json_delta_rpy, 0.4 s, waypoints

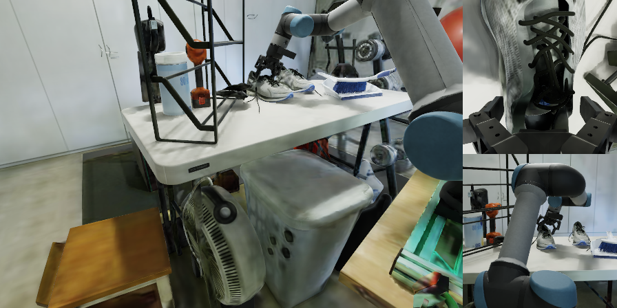R 810 -203 78, 28 26 -92, 8 95 29, 85. Camera 56 653 253, 68 -58 -44, -66 -75 -3

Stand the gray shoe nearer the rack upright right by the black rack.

{"arm": {"position": {"x": 0.0, "y": 1.0, "z": -2.3}, "rotation": {"roll": 0.0, "pitch": 0.1, "yaw": 0.3}, "grip": 0.53}}
